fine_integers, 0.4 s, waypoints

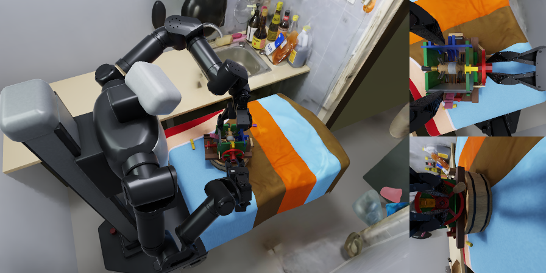R 377 -76 137, 29 81 -51, -94 34 0, 26. L 416 19 209, -8 -3 -100, -93 37 6, 92. Camera 32 -555 1146, 23 53 -82, 92 -40 0
37720,-7610,13668,-12613,17978,7181,2597,41553,1899,20890,17207,-25256,-313,9240

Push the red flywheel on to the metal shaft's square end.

38025,-6668,13667,-12625,17981,7170,2272,41527,1889,20897,17191,-25267,-311,9237
